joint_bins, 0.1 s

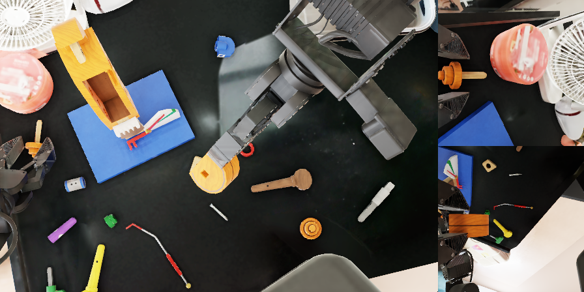R joints -89 -65 77 -120 -6 -51 59, 277 -52 321, -13 61 -78, -26 74 62, 32. L joints -32 66 -53 -109 70 32 8, 495 229 32, 60 -39 -70, -50 -86 4, 50. Camera 190 1 928, 16 -8 -98, -46 -89 0

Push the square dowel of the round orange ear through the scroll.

128 128 128 128 128 128 128 0 130 135 129 122 132 127 129 120
